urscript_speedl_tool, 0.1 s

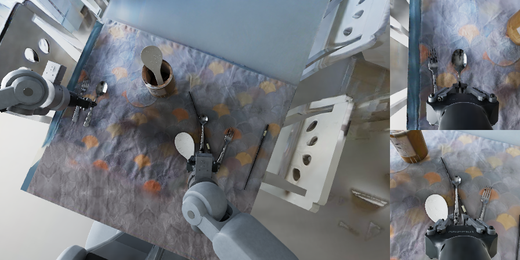R 22 841 30, 2 91 42, 100 0 -5, 20. L -357 874 204, 17 98 12, 93 -11 -36, 6. Camera 893, 0 99 13, 100 0 0

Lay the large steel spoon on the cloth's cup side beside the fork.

speedl(in_tool([0.000, 0.000, 0.000, 0.00, 0.00, 0.00]), a=5) # right
rq_move(204) # right
speedl(in_tool([-0.006, 0.001, 0.004, 0.00, 0.00, 0.00]), a=5) # left
rq_move(206) # left
